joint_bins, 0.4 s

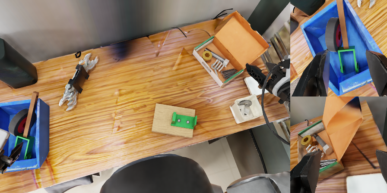R joints 3 -80 25 22 104 -6 29, 289 -385 71, 90 11 -43, -4 -94 -33, 70. L joints -90 126 -97 -19 -60 20 -30, 247 305 127, 61 -20 -77, -58 -78 -25, 46. Camera 87 15 698, 30 -8 -95, -27 -96 0

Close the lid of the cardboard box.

112 133 131 135 122 136 125 225 128 128 128 128 128 128 128 146
